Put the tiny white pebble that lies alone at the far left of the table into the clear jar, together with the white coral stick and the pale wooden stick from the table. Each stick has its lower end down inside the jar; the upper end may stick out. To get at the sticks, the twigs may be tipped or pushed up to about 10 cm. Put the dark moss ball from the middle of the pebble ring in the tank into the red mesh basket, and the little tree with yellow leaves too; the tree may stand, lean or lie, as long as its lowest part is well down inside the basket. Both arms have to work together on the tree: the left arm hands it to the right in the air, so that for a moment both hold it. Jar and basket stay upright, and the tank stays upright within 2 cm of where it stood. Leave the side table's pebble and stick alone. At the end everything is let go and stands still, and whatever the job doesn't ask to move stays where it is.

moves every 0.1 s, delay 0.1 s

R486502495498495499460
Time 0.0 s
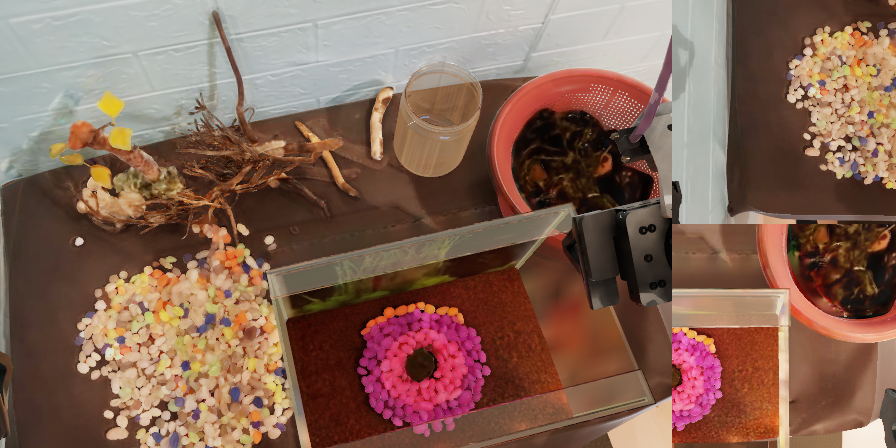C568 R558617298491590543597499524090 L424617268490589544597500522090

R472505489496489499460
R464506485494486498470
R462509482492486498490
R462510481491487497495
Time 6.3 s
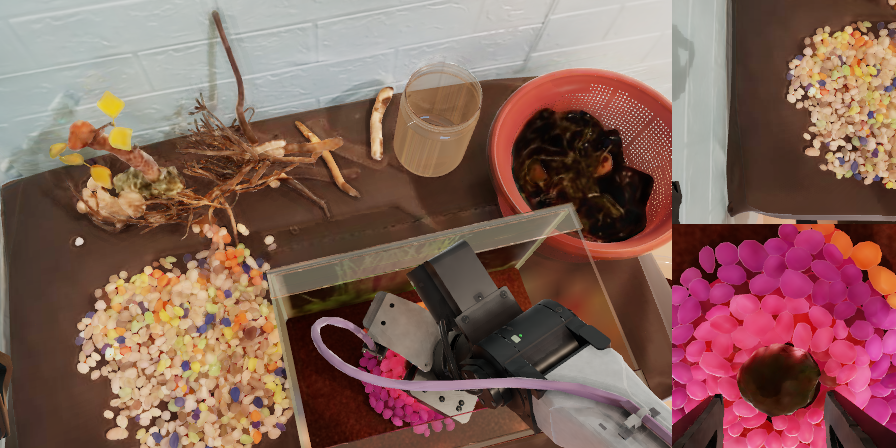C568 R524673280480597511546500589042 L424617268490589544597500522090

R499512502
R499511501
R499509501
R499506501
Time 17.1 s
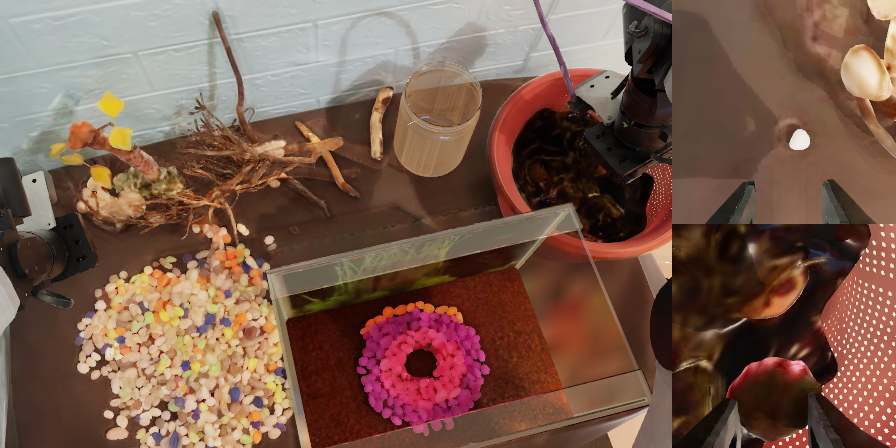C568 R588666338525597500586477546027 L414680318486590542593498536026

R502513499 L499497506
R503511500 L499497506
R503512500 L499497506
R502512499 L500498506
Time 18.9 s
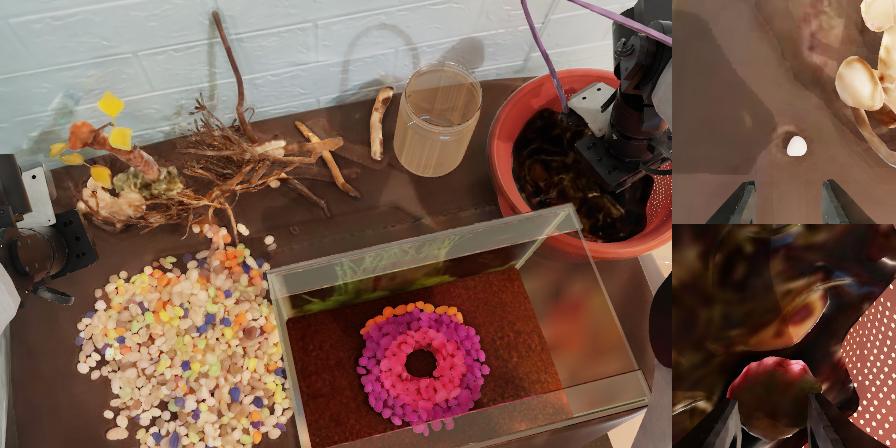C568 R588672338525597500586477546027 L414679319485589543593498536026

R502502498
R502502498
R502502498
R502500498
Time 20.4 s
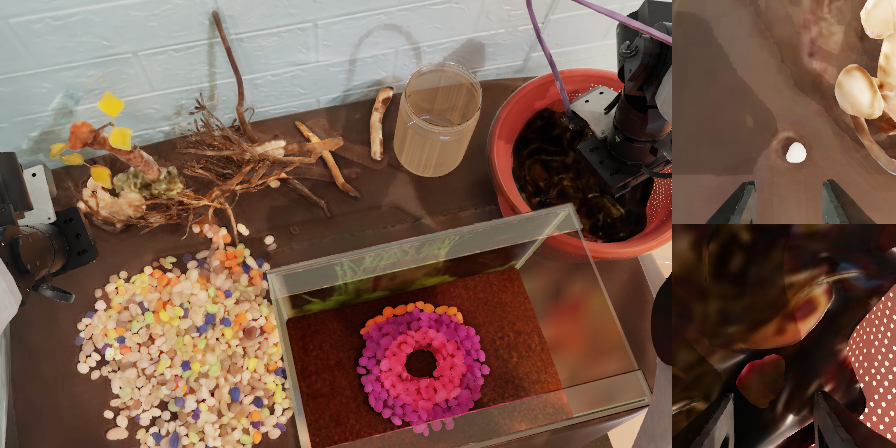C568 R589673337524597498587480545037 L414679320485589543593498536026

hold
hold
hold
hold
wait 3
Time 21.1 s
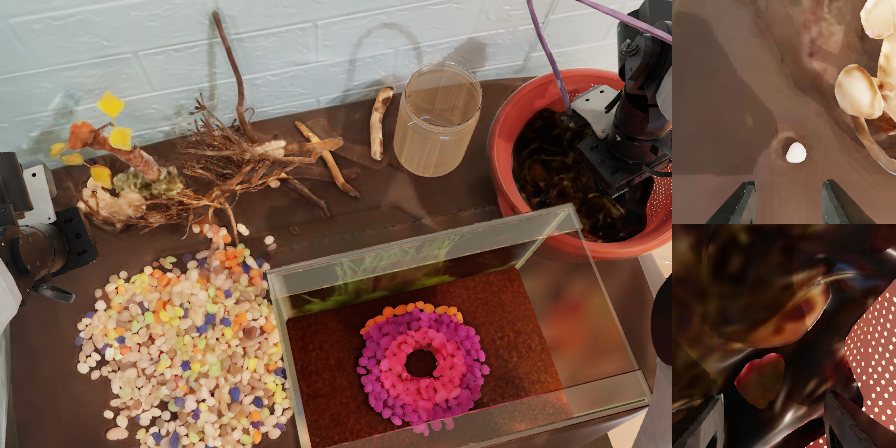C568 R589673337524597499587479545041 L414679320485589543593498536026

hold
hold
hold
hold
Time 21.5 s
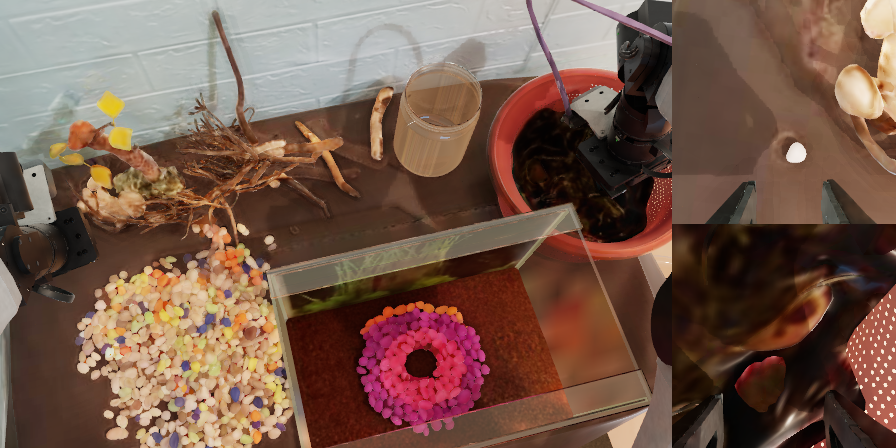C568 R589673337524597499587479545041 L414679320485589543593498536026

hold
R488489501502505505500 L500506502
R475480503504510509500 L500512505
R475478503504510509500 L500512505
R470471503506510510500 L500512505
R464468500507510512500 L501510506501499500500
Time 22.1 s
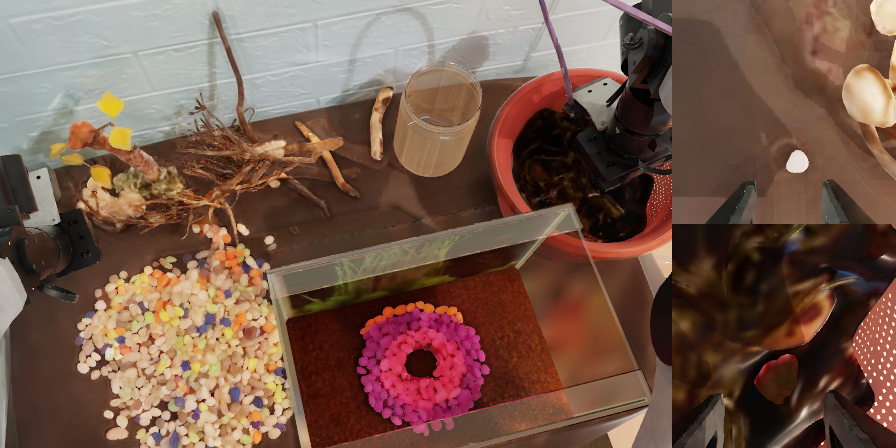C568 R586671338518598500592484536041 L414683320485589542593498537026

R465468499507508511500 L501507507
R464461499511507510500 L501507505
R464459497512505510500 L501506504
R465462495512504509500 L500505503
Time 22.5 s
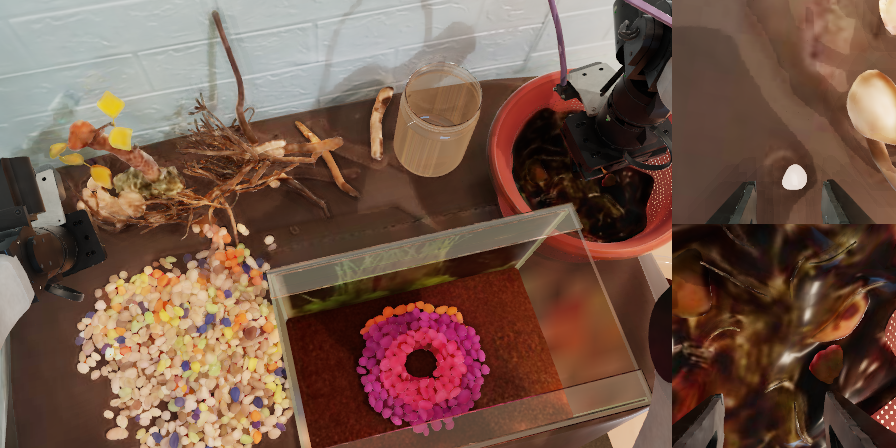C568 R577664338508599506596490528041 L414686322485589543593498537026

R464462496513503509500 L501506502
R464465496514503509500 L501506501
R466467497514502509500 L501506500
R474473500512502507500 L502505499
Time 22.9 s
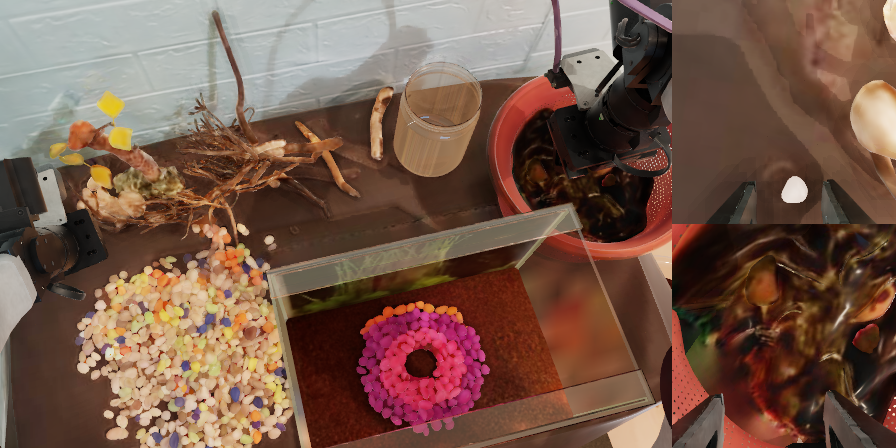C568 R567653335501599516597495524041 L414687323485589544593498538026

R478475503511501506500 L502504498
R480480503510501505500 L502504498
R480481501509500504500 L502504497
R481481501509500504500 L502504497
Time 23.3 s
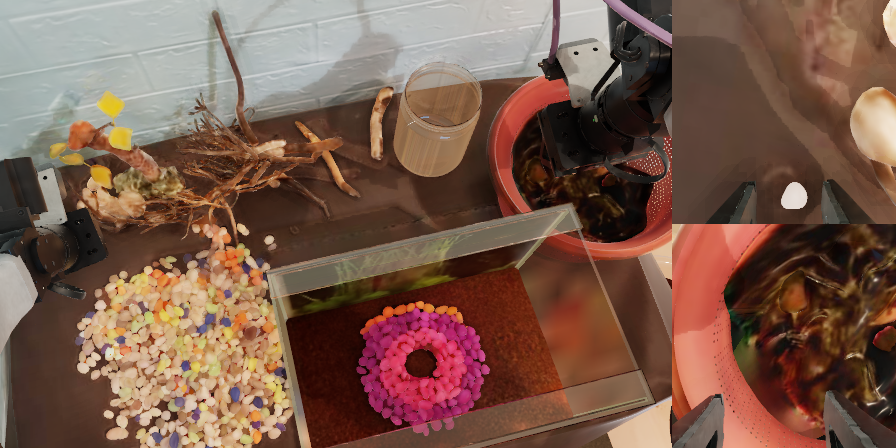C568 R562648334497597524598498521041 L414687323484588544593498538026

R484480503509500504500 L502505497
R486483503508500503500 L502505497
R487485503507500503500 L502505497
R487486502507499503500 L503504497
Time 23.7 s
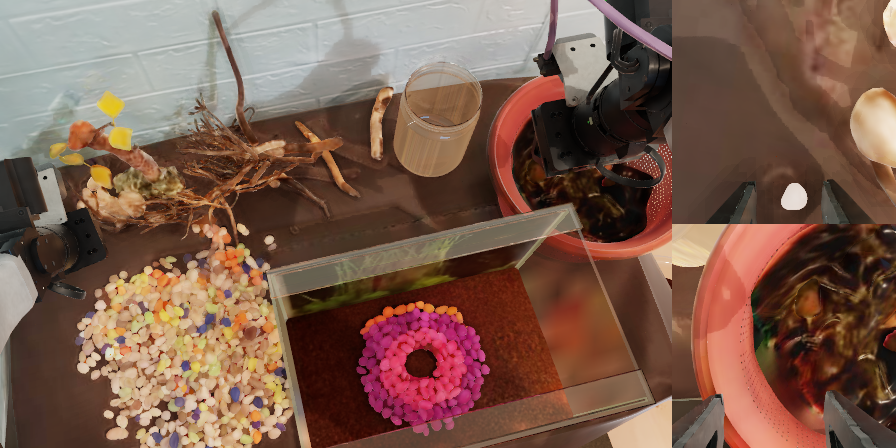C568 R559644333495596529598499520041 L413687323484588544593498538026

R487485502507499503500 L502504497
R488485503507499502500 L502504497
R489487504506499502500 L503504497
R491490504505499502500 L502504497
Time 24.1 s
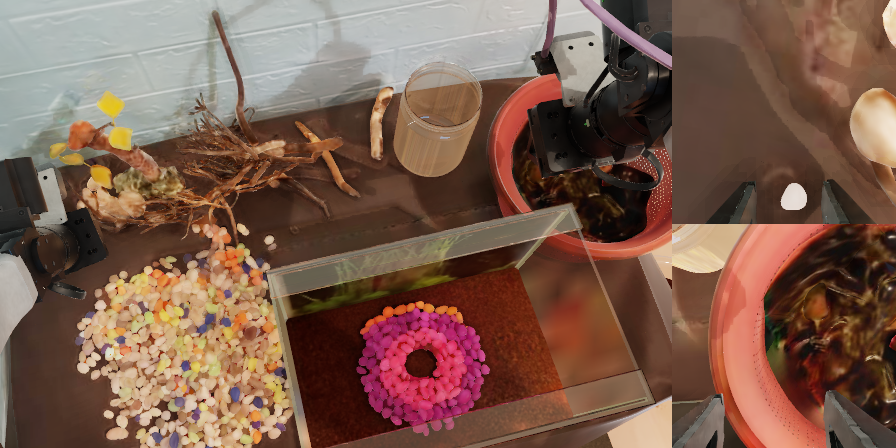C568 R557642333494595532598500520041 L414687323484588544593498538026

R493492504504499501500 L502504497
R494492503504499501500 L502504497
R494492504504499501500 L502504497
R494492504504499501500 L502504497
R494491504504499501500 L502504497
R494491504504499501500 L502504497
R494492504504498501500 L502503497
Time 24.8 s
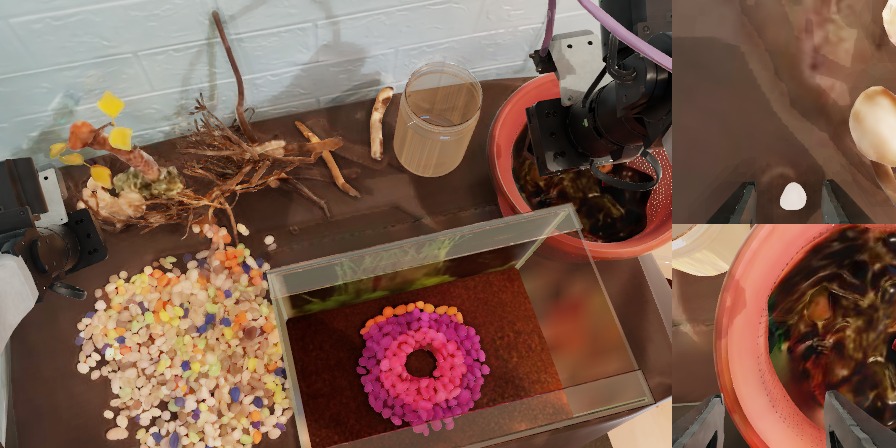C568 R556642333494594532598500519041 L414687323484588544593498537026

R494492503504498501500 L502503497
R494491504504498501500 L501503497
R494491504504498501500 L501503497
R494491504504498501500 L501503496
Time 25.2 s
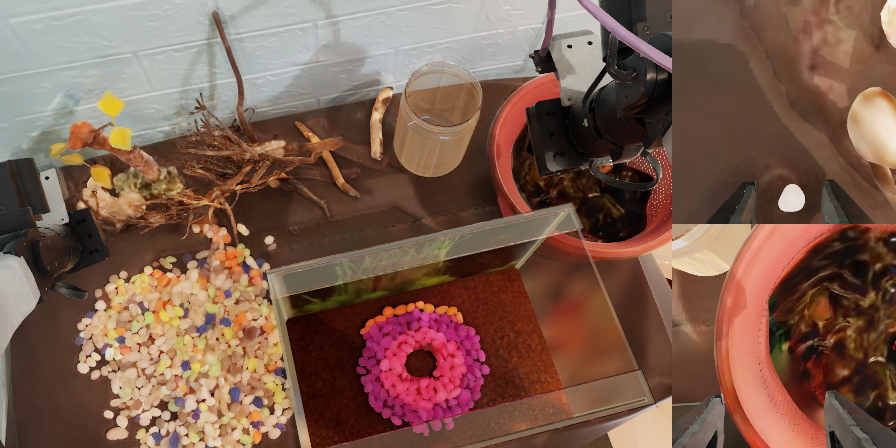C568 R556642333493594532598500519041 L414687323484588544593498537026

R494491504504498500500 L501503497
R494491504504498500500 L501503496
R495492504504499500500 L502503496
R495491504504499500500 L501503496
R496491504504499500500 L501503496
R496492503504499500500 L502503496
R496492503504499500500 L502503496
R496492503504499500500 L502503496
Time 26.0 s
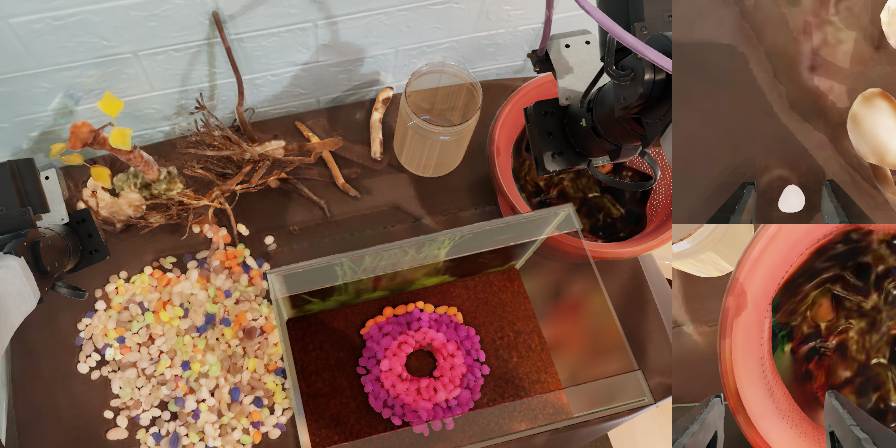C568 R556642333493594533598500520041 L414687323484588545593498537026

R496493503503499500500 L501503496
R496494503503499500500 L501503496
R497494502 L501503496
R498495502 L502503496
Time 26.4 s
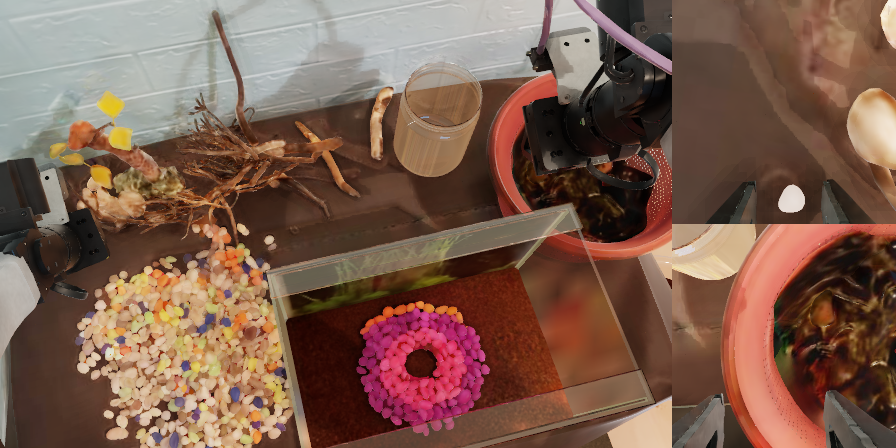C568 R555642333493594533598500520041 L414687323484588545593498537026

R498495502 L501503496
R498495502 L502502496498500499495
R498496502 L502501496498500499495
R498496502 L502501497498500499495
R498496502 L502501497499500499495
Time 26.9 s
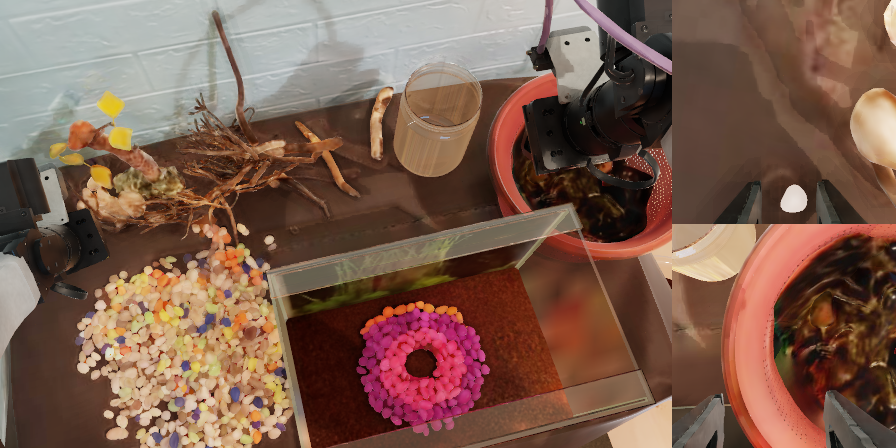C568 R555641333493594534598500520041 L413687323483588544593499538021

R498496502 L502501497499500498495
R498496502 L503501497499500498495
R498496502 L503501497499500498495
R498496502 L503501497499501498495
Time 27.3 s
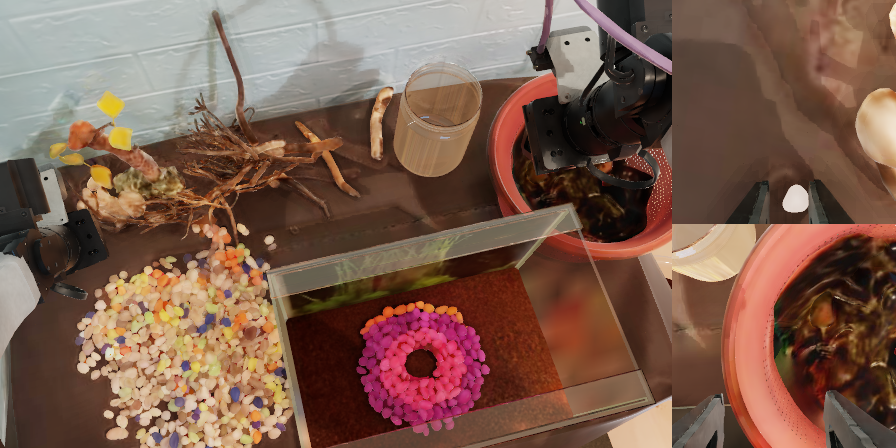C568 R555641333493594534598500520041 L413687323482588544592499538015

R498496502 L503501497499501498495
R498496502 L503501497499501498495
R499496501 L504501497499501498495
R500497501 L504501497499501498495
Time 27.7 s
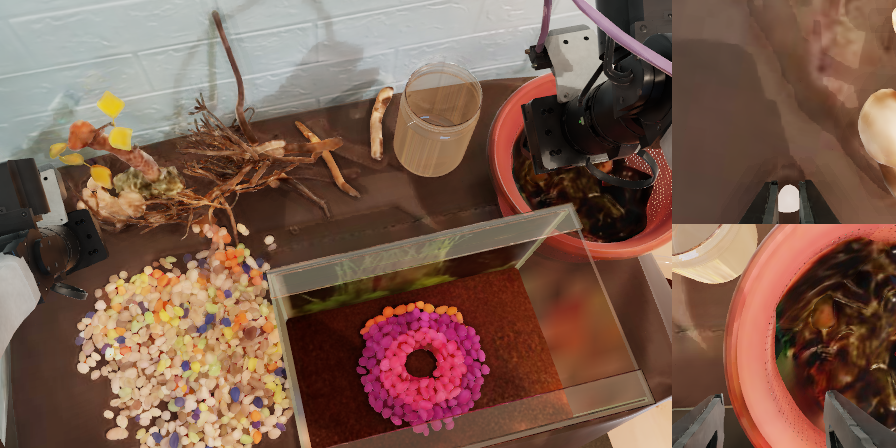C568 R555641333493594534598500521041 L413687323482588544592499539008

R500497501 L504501497499501498495
R500497501 L504501497499501498495
R500498501 L504501497499501498508
R500498501 L504501497
R500497501 L503501497
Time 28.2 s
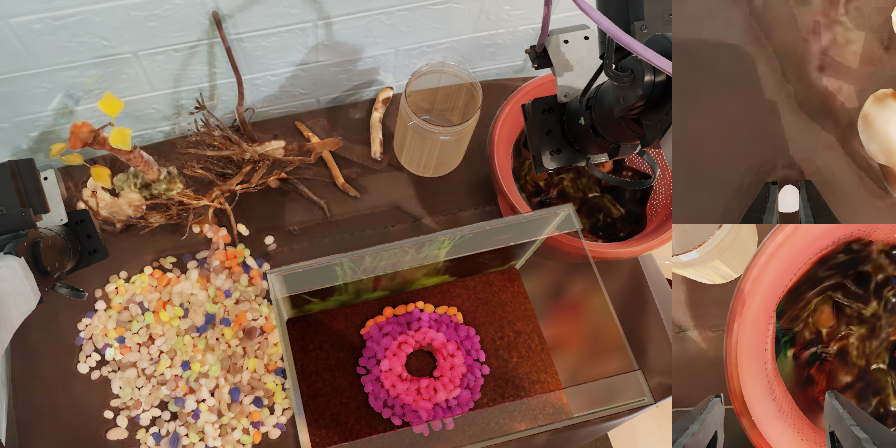C568 R555641333493594535598500521041 L413687323482588544592499538008

R500498501 L503501497
R500498501 L503501497
R500498501 L503501497
R500498501 L503501497
R500498501 L503501497
R500498501 L503501497
R500498501 L502500498
